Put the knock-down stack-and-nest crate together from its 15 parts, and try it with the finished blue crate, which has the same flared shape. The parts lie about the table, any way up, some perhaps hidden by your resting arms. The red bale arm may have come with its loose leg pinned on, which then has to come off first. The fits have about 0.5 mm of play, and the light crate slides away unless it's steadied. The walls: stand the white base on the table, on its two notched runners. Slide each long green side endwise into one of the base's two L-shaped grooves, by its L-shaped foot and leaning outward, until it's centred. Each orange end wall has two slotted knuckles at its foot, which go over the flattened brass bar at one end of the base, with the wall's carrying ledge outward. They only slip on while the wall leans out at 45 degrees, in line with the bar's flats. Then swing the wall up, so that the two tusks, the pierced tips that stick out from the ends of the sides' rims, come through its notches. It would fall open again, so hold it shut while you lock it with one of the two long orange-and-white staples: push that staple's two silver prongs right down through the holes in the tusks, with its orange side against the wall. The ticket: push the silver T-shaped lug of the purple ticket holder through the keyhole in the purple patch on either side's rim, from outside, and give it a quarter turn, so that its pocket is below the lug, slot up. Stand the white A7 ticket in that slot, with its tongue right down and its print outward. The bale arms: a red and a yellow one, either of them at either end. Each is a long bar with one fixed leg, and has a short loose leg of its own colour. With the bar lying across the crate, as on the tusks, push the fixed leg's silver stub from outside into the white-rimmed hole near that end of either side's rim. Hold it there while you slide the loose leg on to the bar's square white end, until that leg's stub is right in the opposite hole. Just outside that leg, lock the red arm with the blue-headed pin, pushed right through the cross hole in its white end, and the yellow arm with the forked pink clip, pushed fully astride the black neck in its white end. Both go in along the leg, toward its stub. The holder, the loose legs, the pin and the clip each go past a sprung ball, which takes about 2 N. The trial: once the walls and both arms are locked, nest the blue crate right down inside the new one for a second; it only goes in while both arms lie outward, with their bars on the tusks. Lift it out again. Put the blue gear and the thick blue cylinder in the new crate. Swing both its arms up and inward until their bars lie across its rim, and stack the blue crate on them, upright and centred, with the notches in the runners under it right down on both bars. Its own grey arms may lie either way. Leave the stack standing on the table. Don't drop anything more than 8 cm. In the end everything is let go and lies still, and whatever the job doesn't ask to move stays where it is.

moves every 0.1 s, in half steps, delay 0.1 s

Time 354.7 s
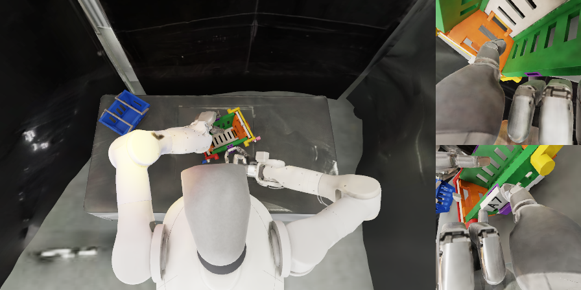C571 R518776342460518590591501541036e615708281 L503779375539591511468503595058e440680312

R500506502
R500506500
R500508500
R500508500
R500506500e500512492
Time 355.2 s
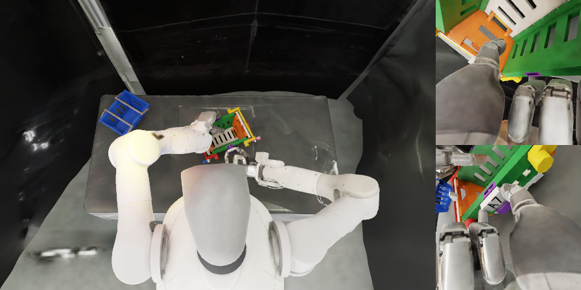C571 R518777342460518590591501541036e614709282 L503779375539591511468503595058e440680312

R500506502e500514492
R502508500
R500504500
hold
hold
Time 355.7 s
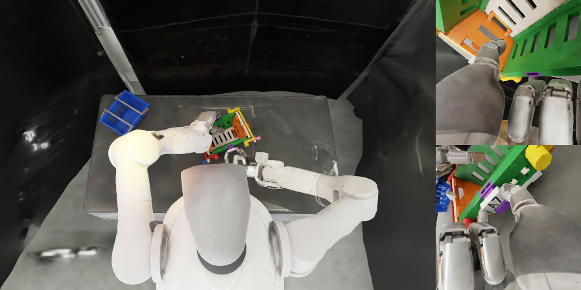C571 R518779342460518590591501541036e614711281 L503779375539591511468503595058e440680312

hold
R500502500500500500514
R500500500500500500511
R500500500500500500509
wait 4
R500500500500500500516
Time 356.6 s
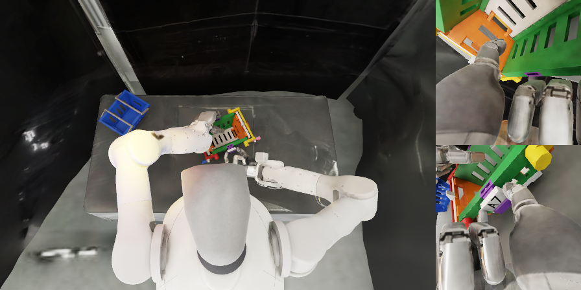C571 R518779342460518590591501541041e614711281 L503779375539591511468503595058e440680312

R500500500500500500516
R500500500500500500508
hold
hold
hold
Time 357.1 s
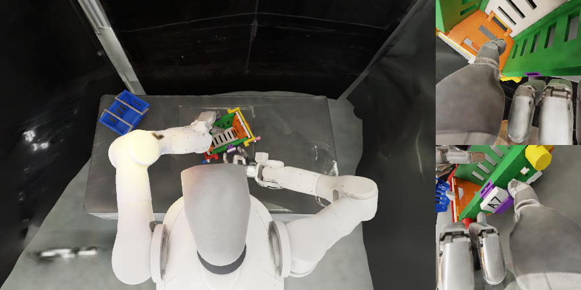C571 R518779342460518590591501541057e615710280 L503779375539591511468503595058e439680312

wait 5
R505494490 L493492514
R509488481 L486484525
R516484473 L476476535
R518480467 L470474538502502502500
R514484473 L448476529501508510510
R511488481 L429482518503514516510
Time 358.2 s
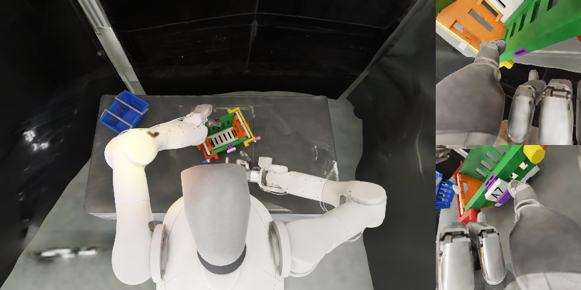C571 R521775335459518590591502541057e618708275 L495774383536593510471501596062e436677311

R507492488 L405482514505518522513
R504496494 L389484507504522528510
L383482507504524530513
L381484507504526528510
L381484509506526528513
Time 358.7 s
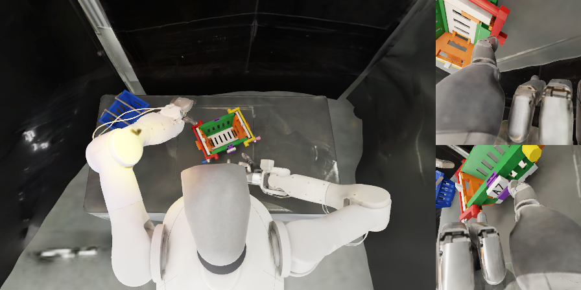C571 R522773333460518590591502541057e620706273 L465770385514599508494493600083e429668307

L381484507506524530510
L383486507504524530505
L381490507504524530500
L381494505504526530500e471500488
L381496507504526528500e471508490
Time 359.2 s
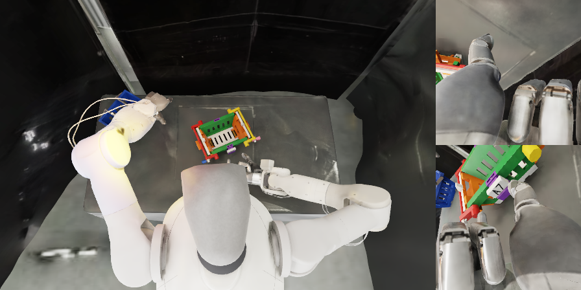C571 R522773333460518590591501541057e620706273 L436767386489599512519490598091e424664304

L379498505504524528500
L381498505506526530500
L387498505504524528500
L394500504502522526500
L416500503503518520500
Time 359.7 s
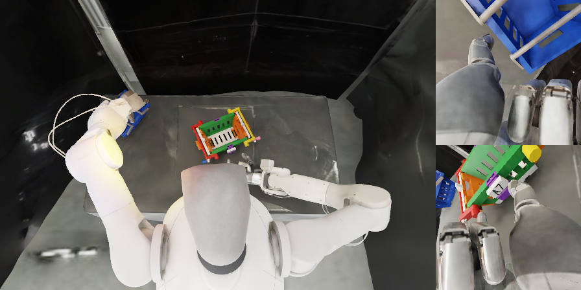C571 R522773333460518590591501541057e620706273 L401766388464590523546496589091e418668303

L436500500503514516500
L458500499501510512500
L474502500500506506500
L484500501
L488500499502502502500
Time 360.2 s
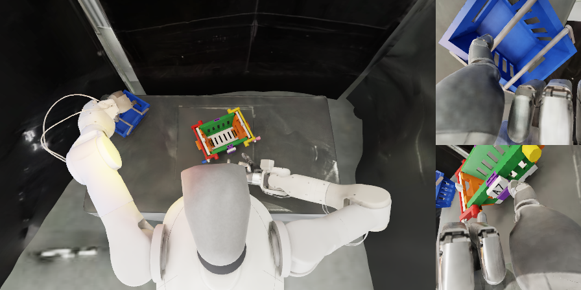C571 R522773333460518590591501541057e620706273 L390766388458587527553499585091e416672303

L494500500
hold
hold
hold
L498508504
L496514506
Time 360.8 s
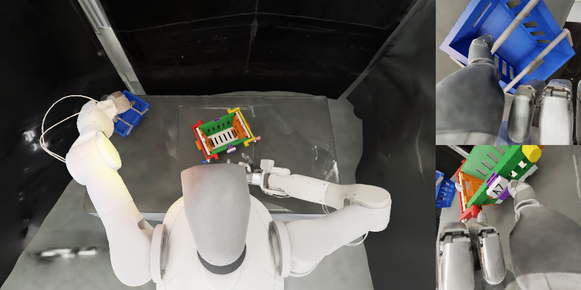C571 R522773333460518590591501541057e620706273 L389767389457586528554499584091e416673303

L496514504
L496512504
L496512504
L498512504
L498510504
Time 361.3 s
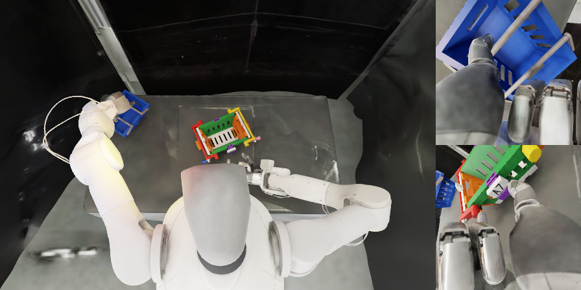C571 R522773333460518590591501541057e620706273 L388770390457586528554499584091e415677303

L498508504
L498508502
L498506502
L498506502
L498506502
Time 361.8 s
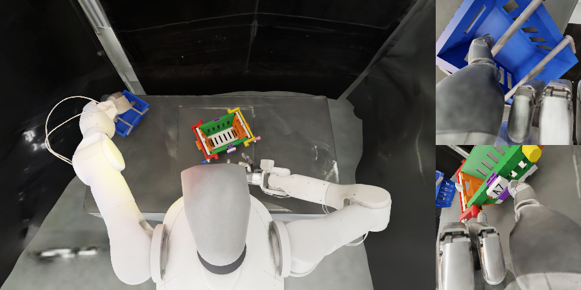C571 R522773333460518590591501541057e620706273 L387772391457586528554499584091e415681304

L498508502
L498508502
L500506500
L500506502
L498506504
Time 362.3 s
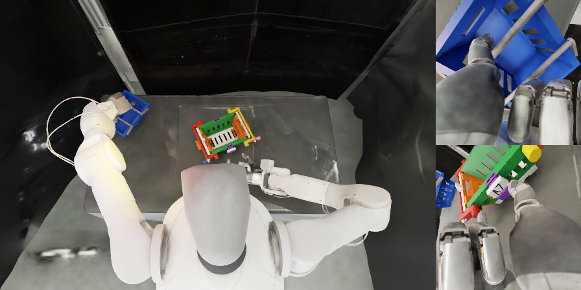C571 R522773333460518590591501541057e620706273 L386773391457586528554499584091e415683304

L498508502
L498508500
hold
hold
hold
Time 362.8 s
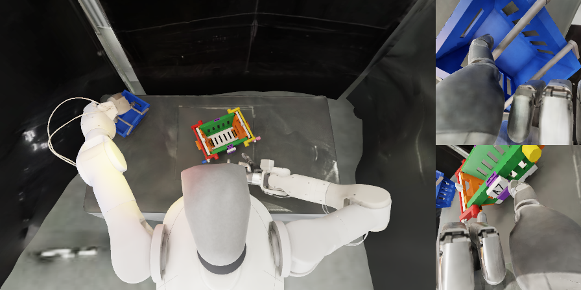C571 R522773333460518590591501541057e620706273 L386775391457586528554499584091e415685304

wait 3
L502500500500502500496
hold
L500500500500500502460
L500500500500500502460
L500500500500500500460
L500500500500500500460
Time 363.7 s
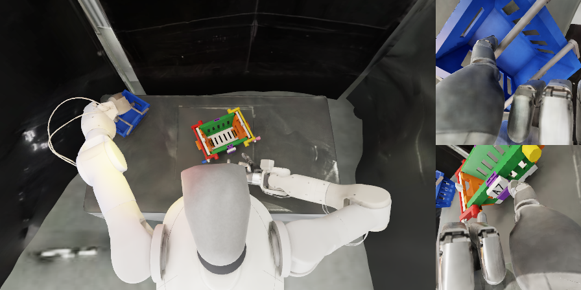C571 R522773333460518590591501541057e620706273 L386775391457586528554499584082e415685304

L500500500500500500460
L500488500
L500476500
L500470502
L500482500
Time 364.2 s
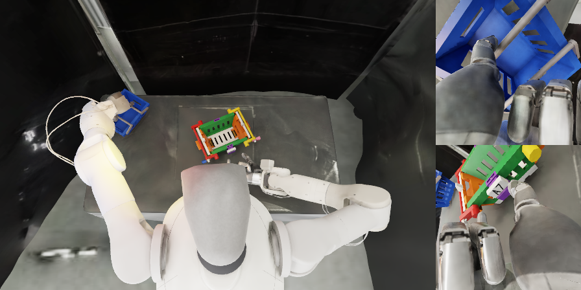C571 R522773333460518590591501541057e620706273 L386772391457586528554499584082e415682304

L500480502
L498474502
L498470502
L500482500
L500492500
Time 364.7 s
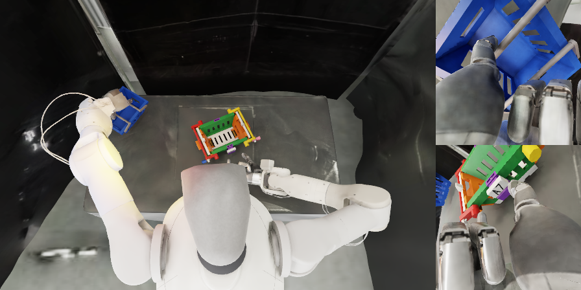C571 R522773333460518590591501541057e620706273 L386766391457586528554499584082e415677303

hold
hold
hold
L514492499500502500490
L528488496
L551478493500508500490
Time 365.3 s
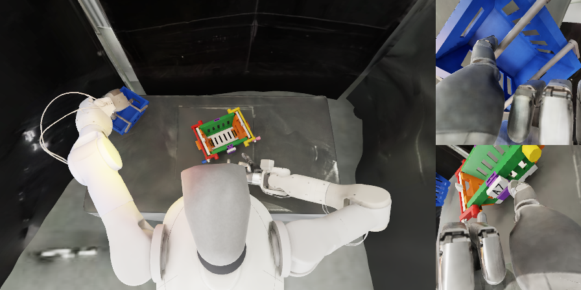C571 R522773333460518590591501541057e620706273 L389764390458586528555499584082e417672303

L569470488500512500490
L591458485502512500490
L603454480500514500490
L607450482502516500490
L607452482502516500490
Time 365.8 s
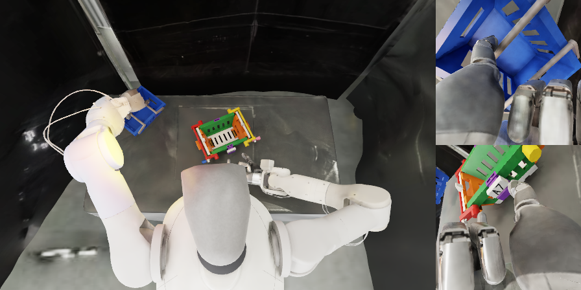C571 R522773333460518590591501541057e620706273 L411756386461586533564500577082e424657301

L609454481500516500490
L609454481500514500490
L609456481502514500490
L609460481502516500490
L611476479500516500490
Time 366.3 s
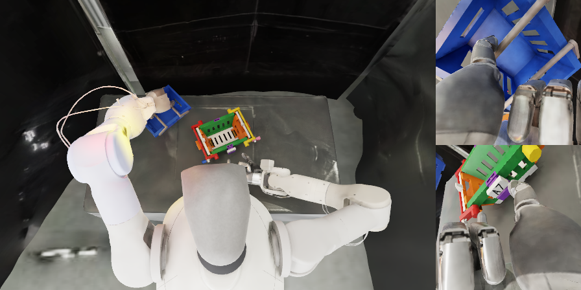C571 R522773333460518590591501541057e620706273 L444743379467586539576499565082e436643296

L616490477500516500490e527484492
L616498477500516500490e520494497
L616502477500516500490
L616504475500516500490
L616504477500516500490
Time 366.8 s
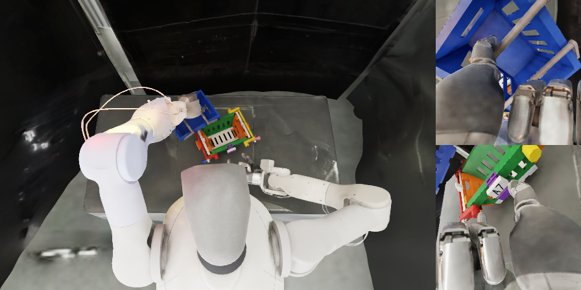C571 R522773333460518590591501541057e620706273 L476742373474586543585499553082e445640295

L609502479500516500490e509514513
L603504478500514500490e497520516
L577502485500510500490
L561502488500510500490
L539502492e489516511
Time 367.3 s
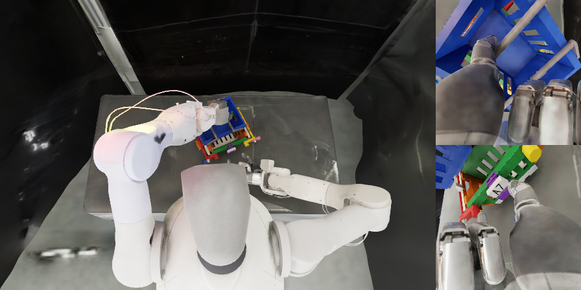C571 R522773333460518590591501541057e620706273 L500743368479586547591499542082e449642298

L522502493e475518515
L512502497500502500490
L512502499
L508500498
Le486508505
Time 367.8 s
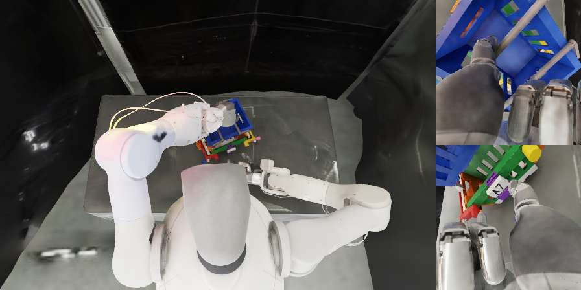C571 R522773333460518590591501541057e620706273 L504743367479586547591500541082e448645299

Le486508505
hold
hold
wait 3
L498512500
L498524500
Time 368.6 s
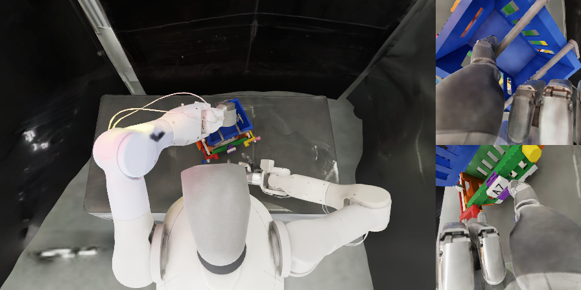C571 R522773333460518590591501541057e620706273 L504744367480586547591500541082e446647301

L500528500
L500524500e481528515
L500524500e475530517
L498526502
L500526502
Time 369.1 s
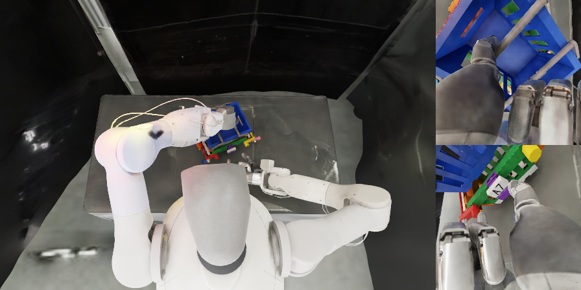C571 R522773333460518590591501541057e620706273 L504751367479586547591500541082e444652304

L500526502
L500522500e487524511
L500520500e483526511
L500518502
L500516502
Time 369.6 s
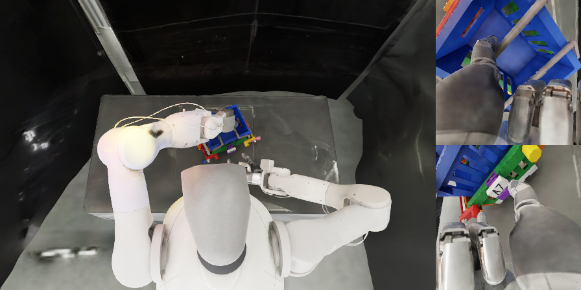C571 R522773333460518590591501541057e620706273 L504757367480586546591500541082e443657306

L500514500
L500514500
L500512502e486520507
L500510502e482522507
L500510500
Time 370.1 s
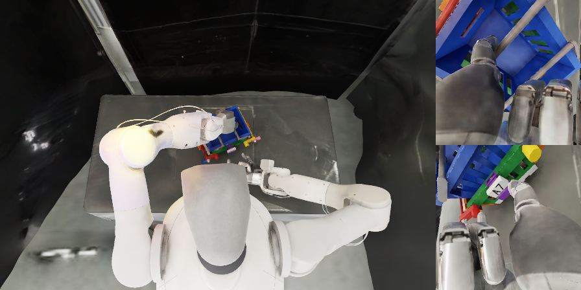C571 R522773333460518590591501541057e620706273 L504761367480586547591500541082e442661308

L500508500
L500506502
L500506502
L500506500
L500506500e488514503
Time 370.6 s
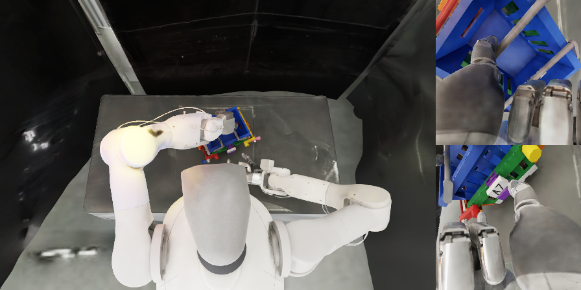C571 R522773333460518590591501541057e620706273 L504763367479586547591500541082e441663308

L500508502e488516503
L498508502
L500506500
L500506500
L500506502
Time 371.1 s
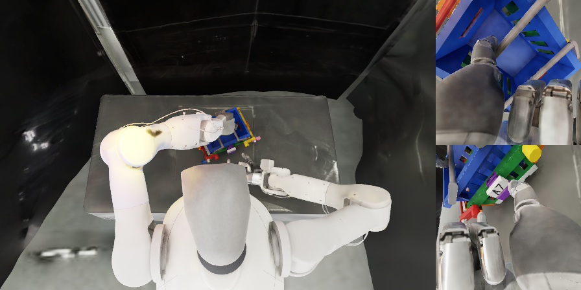C571 R522773333460518590591501541057e620706273 L504765367479586547591500541082e440665309

L500506502
L500508500e490514503
L502506500e488514503
hold
hold
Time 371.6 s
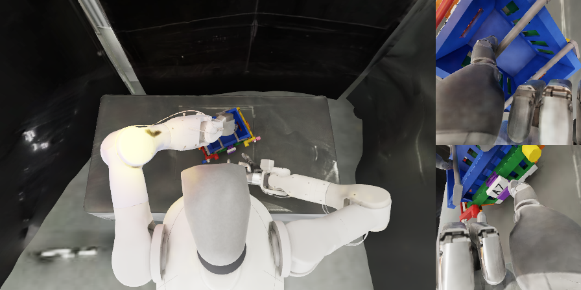C571 R522773333460518590591501541057e620706273 L505766367480586547591500541082e439667309

hold
hold
L498500502500500500515
L498500500500500500515
L500500500500500500513
hold
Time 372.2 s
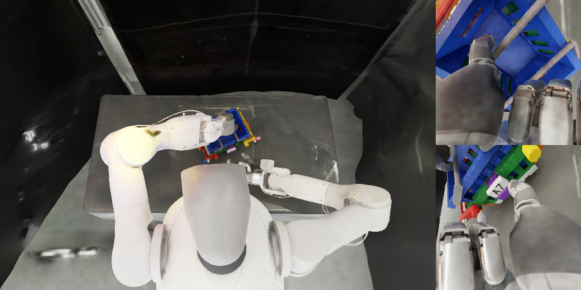C571 R522773333460518590591501541057e620706273 L504766367480586547591500541091e439667309

hold
hold
hold
hold
hold
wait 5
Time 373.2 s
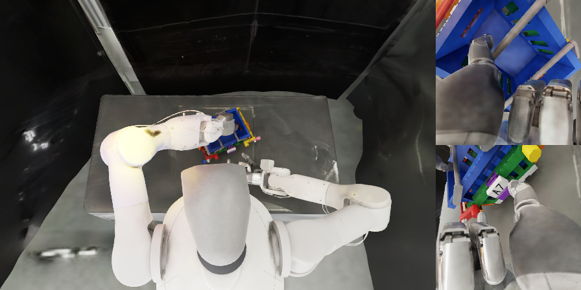C571 R522773333460518590591501541057e620706273 L504766367480586547591500541091e439667309

hold
hold
hold
hold
hold
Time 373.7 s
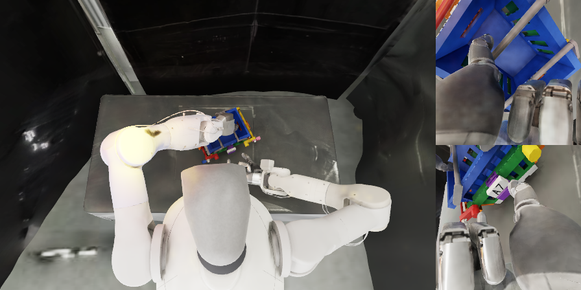C571 R522773333460518590591501541057e620706273 L504766367480586547591500541091e439667309

hold
hold
L500500500500500500460
L500500500500500500460
L500500500500500500460
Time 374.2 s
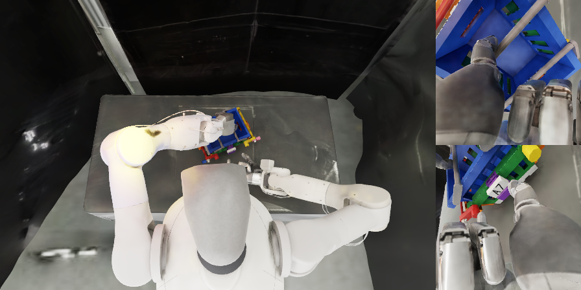C571 R522773333460518590591501541057e620706273 L504766367480586547591500541082e439667309

L500500500500500500460
L500500500500500500460
L500488500
L500478500
L500472500
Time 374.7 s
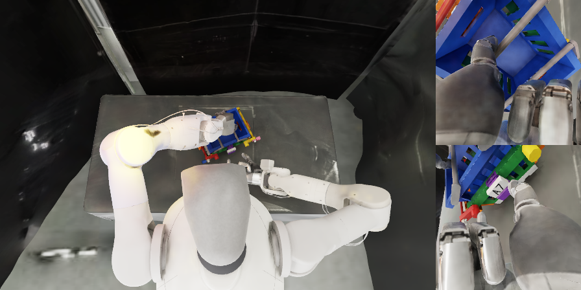C571 R522773333460518590591501541057e620706273 L504765367480586547591500541082e439667309

L500472500
L500470502
L500480500
L500480500
L500474500
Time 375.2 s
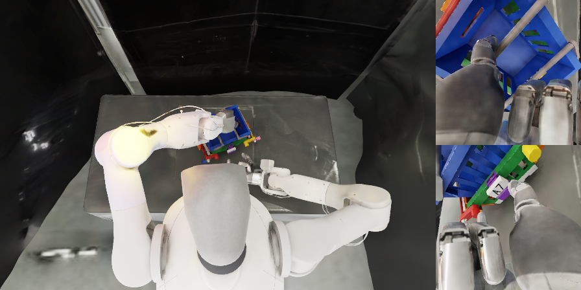C571 R522773333460518590591501541057e620706273 L504758367480586547591500541082e437662307

L500470502
L500472500
L500472500
L500472500
L500472502
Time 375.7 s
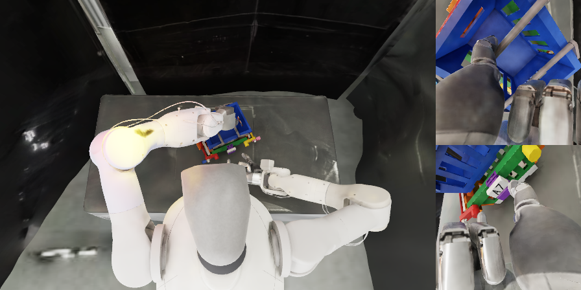C571 R522773333460518590591501541057e620706273 L504751367480586547591500541082e436658306

L500470502
L500470500
L500472500
L500482500
L500492500
